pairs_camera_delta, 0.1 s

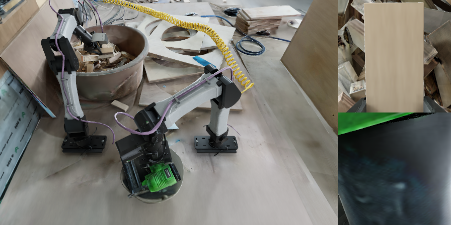R -47 183 673, 2 62 78, 98 -19 12, 54. L -390 -352 1042, 36 32 87, 10 92 -38, 34. Camera 793, 0 -63 -77

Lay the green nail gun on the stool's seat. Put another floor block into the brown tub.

R: position x=+4 y=+0 z=-4 rotation rx=-1.1 ry=-0.3 rz=-0.3 grip=-41 | L: position x=+1 y=+0 z=+0 rotation rx=-0.2 ry=+1.1 rz=-0.3 grip=-34
